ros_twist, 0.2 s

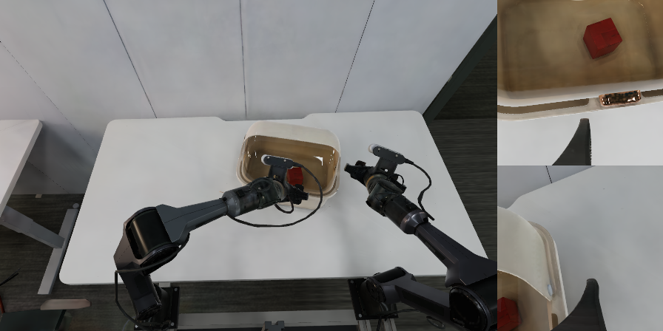R 312 -335 225, 70 -27 -66, -44 -90 -9, 65. L 275 -69 198, 45 -30 -84, -34 -93 15, 79. Camera -112 33 959, 53 0 -85, -4 -100 -2

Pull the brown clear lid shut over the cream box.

right_twist: {linear: {x: 0.000, y: 0.000, z: 0.000}, angular: {x: 0.00, y: 0.00, z: 0.00}}
right_gripper: {position: 0.066}
left_twist: {linear: {x: -0.001, y: -0.001, z: 0.000}, angular: {x: 0.00, y: 0.00, z: 0.00}}
left_gripper: {position: 0.080}
